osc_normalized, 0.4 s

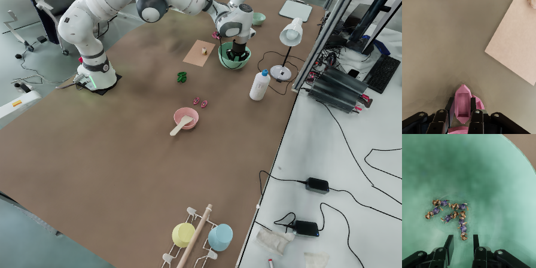R 596 -23 49, 0 16 -99, 93 36 6, 31. L 369 244 22, -28 -27 -92, -72 -58 39, 25. Camera 861 -1142 883, -21 53 -82, 89 45 6

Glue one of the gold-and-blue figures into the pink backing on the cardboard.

[-0.002, 0.003, 0.000, 0.000, 0.001, 0.004, 0.29, -0.065, -0.125, 0.088, 0.069, -0.151, -0.280, 1.00]
